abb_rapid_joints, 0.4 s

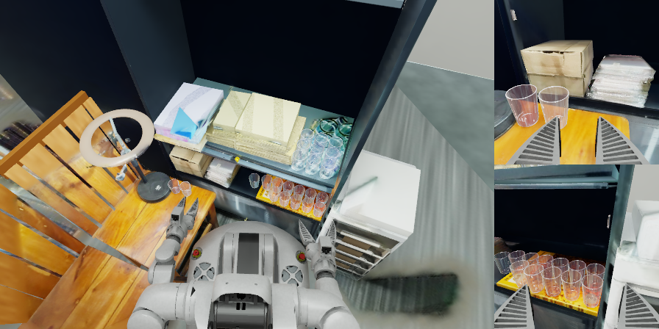R joints -143 5 9 -166 4 -25 7, 358 -268 169, 93 -2 -36, -2 -100 2, 118. L joints 107 8 -11 -135 -10 31 -8, 499 277 56, 92 -8 -38, -8 -100 1, 49. Camera -125 -29 1279, 56 4 -82, 5 -100 -1
T_ROB_R: MoveAbsJ [-142.6,5.0,9.0,-166.4,3.6,-24.8,6.5], vmax, fine, tool0;
T_ROB_R: g_MoveTo 118.5;
T_ROB_L: MoveAbsJ [107.3,7.8,-11.3,-135.4,-10.3,30.9,-8.4], vmax, fine, tool0;
T_ROB_L: g_MoveTo 49.2;

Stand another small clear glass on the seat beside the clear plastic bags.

T_ROB_R: g_MoveTo 118.3;
T_ROB_L: MoveAbsJ [104.3,18.4,-9.8,-132.8,-12.6,29.7,-22.6], vmax, fine, tool0;
T_ROB_L: g_MoveTo 54.5;
